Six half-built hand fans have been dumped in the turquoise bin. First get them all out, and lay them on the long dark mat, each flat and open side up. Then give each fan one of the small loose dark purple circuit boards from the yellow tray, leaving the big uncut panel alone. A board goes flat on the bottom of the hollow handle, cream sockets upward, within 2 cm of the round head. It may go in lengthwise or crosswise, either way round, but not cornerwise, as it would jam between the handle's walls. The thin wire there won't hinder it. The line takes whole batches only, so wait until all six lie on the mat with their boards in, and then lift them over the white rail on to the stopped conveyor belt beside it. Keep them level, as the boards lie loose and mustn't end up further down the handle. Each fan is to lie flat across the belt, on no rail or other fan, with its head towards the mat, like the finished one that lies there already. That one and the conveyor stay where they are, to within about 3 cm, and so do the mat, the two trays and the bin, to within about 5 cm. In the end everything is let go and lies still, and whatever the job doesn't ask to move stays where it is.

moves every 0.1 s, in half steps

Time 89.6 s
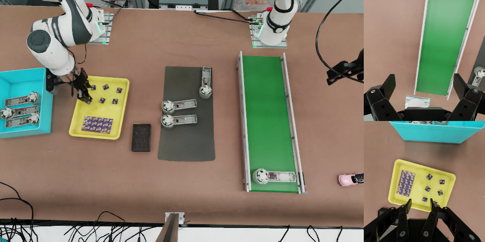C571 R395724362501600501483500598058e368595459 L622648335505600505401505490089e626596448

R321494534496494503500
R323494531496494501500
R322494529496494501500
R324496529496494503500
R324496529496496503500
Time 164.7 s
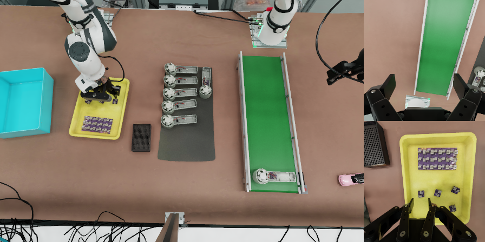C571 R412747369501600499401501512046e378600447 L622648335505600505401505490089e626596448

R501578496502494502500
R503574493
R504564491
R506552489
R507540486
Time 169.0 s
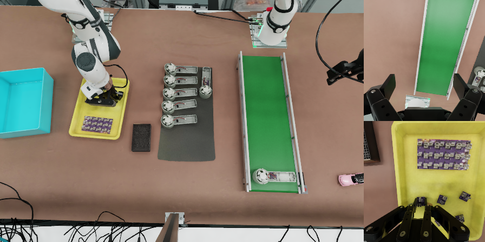C571 R412759368500600501400500510025e382605438 L622648335505600505401505490088e626596448

R531378490498498500490
R580388474499494504490
R626414457497490507490
R662452443496488511490
R679486434497488515490
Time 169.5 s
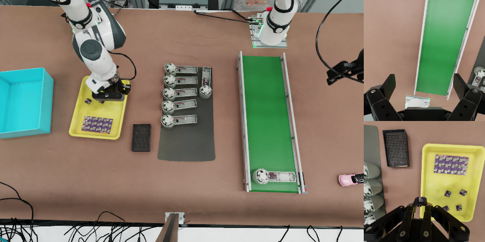C571 R430738365501600501400501503025e382601446 L622648335505600505401505490088e626596448

R683510425497490517490
R681522415498490519490
R679526407498490519490
R681524403498490519490
R682524401495494517490
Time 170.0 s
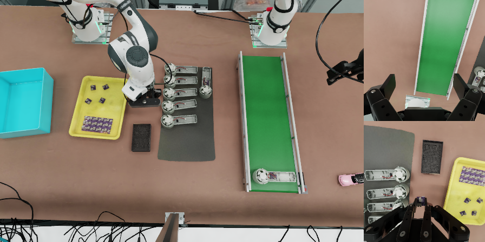C571 R463734356495600502400495493025e397613435 L622648335505600505401505490088e626596448

R684526400495496515490
R675530404493500514490
R663536408492502512490
R615538424490504512490
R585556434490504510490
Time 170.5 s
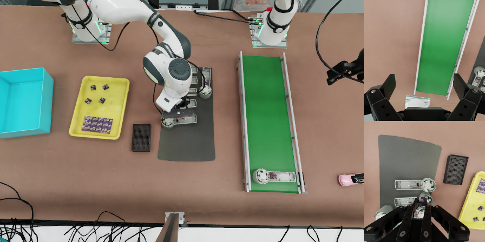C571 R491734346492600504401493489025e413635425 L622648335505600505401505490088e626596448

R562568443490506510490
R540570453489506508490
R525570462487506509490
R515556473487506509490
R508538478487506509490
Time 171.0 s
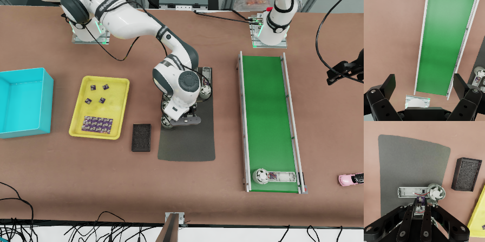C571 R496743342492600505401493489025e418650421 L622648335505600505401505490088e626596448

R506524480487506509490
R506516480487506509490
R505518483487506509490
R503522485488506511490
R502524487488506511490
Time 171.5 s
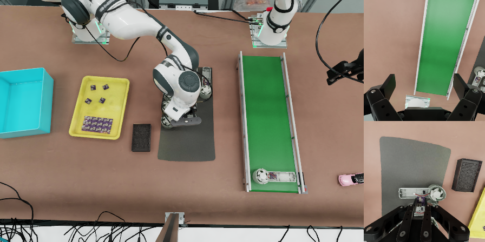C571 R497742341493600504401493489025e419651421 L622648335505600505401505490088e626596448

R502524487488506511490
R501524485488504511490
R501524485488504511490
R501524484488504511490
R499524484488504511490
R499524484488506511490
R499524484488506511490
R499524484488506511490
R499524484488504511490
R499524484488504511490
R502524487491504508490
R502520487491504508490
R502516487491504506490
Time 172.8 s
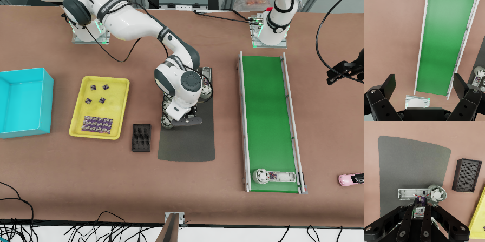C571 R497744341491600503401492490025e419652421 L622648335505600505401505490088e626596448

R500514488491504506490
R500514488491504506490
R500514488491504506490
R500514488491504506490
R500514488491504506490
R500514488491504506490
R502512489493504505490
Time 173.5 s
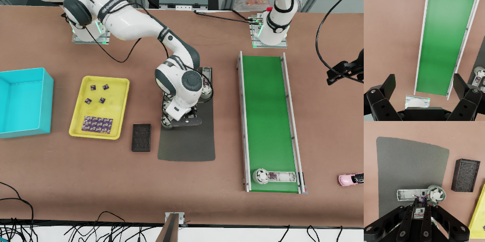C571 R497744341490599501401490491025e420652421 L622648335505600505401505490088e626596448

R504510491495502503490
R504508491
R502504491
R500500492
R499500494
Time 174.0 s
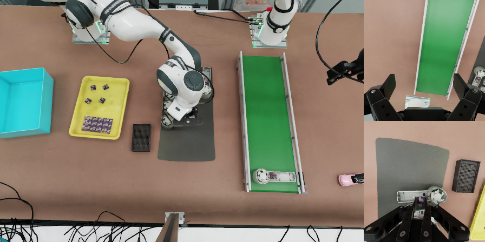C571 R497746340489599500401489492025e420654422 L622648335505600505401505490088e626596448

R499500496
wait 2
R497506496
R497514496499500504490
R498520498
R498524498499500506490
R498524500499500506490
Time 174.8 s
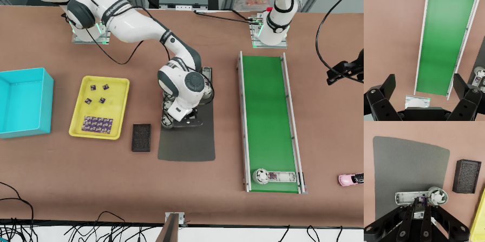C571 R497747340488599499401488492025e421655421 L622648335505600505401505490088e626596448

R498522500499500506490
R498518498
R496516499
R491514498
R489512498
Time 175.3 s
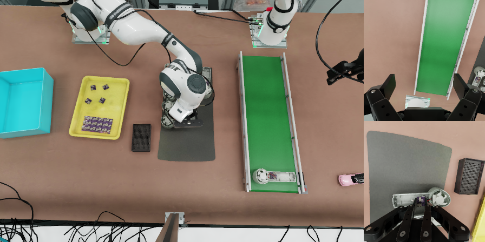C571 R497752340485599499401485492025e422659421 L622648335505600505401505490088e626596448

R489510498
R489512498
R491510498
R493508497
R494506499
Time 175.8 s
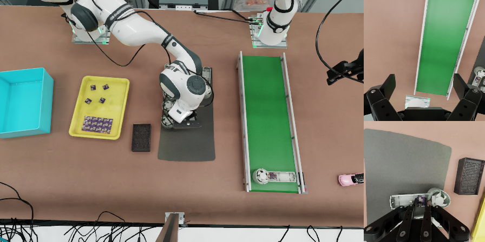C571 R496753340485599499402485492025e422660421 L622648335505600505401505490088e626596448

R496504499
R496504499
R496504499
R496504499
R496504499
R496504499
R496504499
R494502501
R496500501
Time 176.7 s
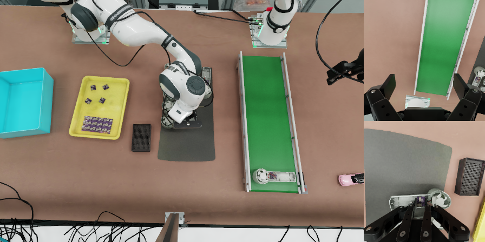C571 R496754340485599499402485492025e422660421 L622648335505600505401505490088e626596448

R496498501
R496496501
R496496501
R496496501
R496496501
R496496501
R496496501
R496496501
R496496501
R496496503
R498496502
R501496504
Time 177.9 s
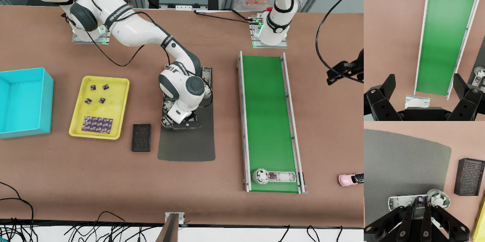C571 R495754339485599499402485492025e422659421 L622648335505600505401505490088e626596448

R501496504
R501498504
R501498504
R501498504
R501498504500498500514
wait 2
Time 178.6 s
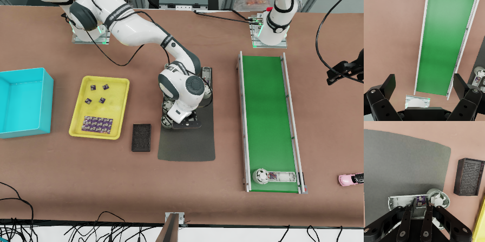C571 R495754339485599499402485492036e422659421 L622648335505600505401505490088e626596448

R503500504500500500496
R503500504500500500490
R502500502500500500491
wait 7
R502486502
R502472502
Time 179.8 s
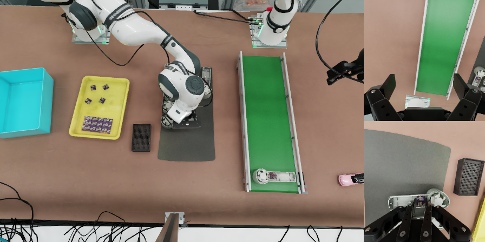C571 R495753339485599498402485492029e422657421 L622648335505600505401505490088e626596448

R503438504
R501408504
R469410516502504502500
R454430525502506500500
R411444542504512499500
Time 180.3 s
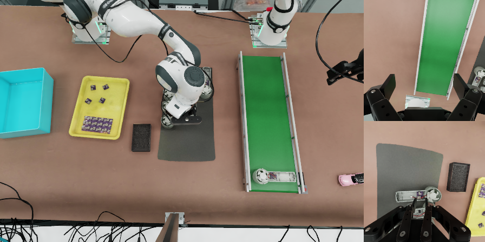C571 R495741339486599497401486493029e420650423 L622648335505600505401505490088e626596448

R372472554503520495500
R380486550503518495500
R356498563503522493500
R341506572502526491500
R324512580502530489500
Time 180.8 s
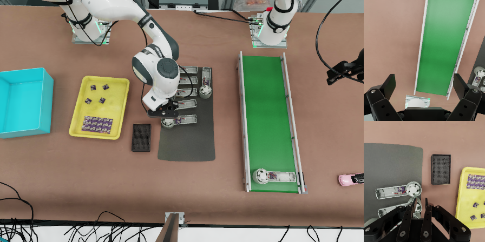C571 R472738345488599497401488504029e406624429 L622648335505600505401505490088e626596448

R311510586504532487517
R307506587503534485517
R311502586503534483515
R317500583501536484500
R322500580501536484500
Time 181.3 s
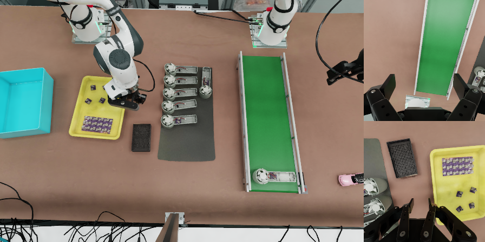C571 R437742358493600499403493523046e389607440 L622648335505600505401505490088e626596448

R325502576501534484500
R331506562501528485500
R334510549501522485500
R357514530500514488500
R378516514500508490500
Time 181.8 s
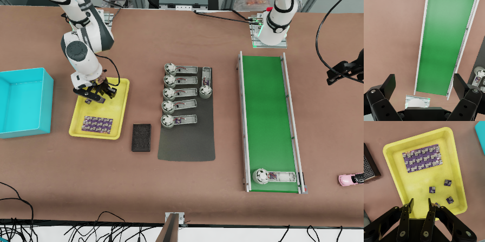C571 R405745369497600501407497537046e377599449 L622648335505600505401505490088e626596448

R415512503498504492500
R444508495498502492500
R474500491498500492500
R491496487498500492500
R499492486499500494500
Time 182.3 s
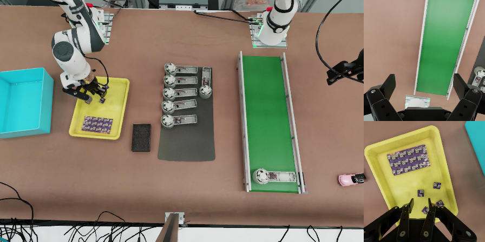C571 R396748371498600501408498538046e374598450 L622648335505600505401505490088e626596448

R501490485499500494500
R501490485499500494500
R501490485499500494500
R501490485499500494500
R501490485499500494500
R501490485
R499492486
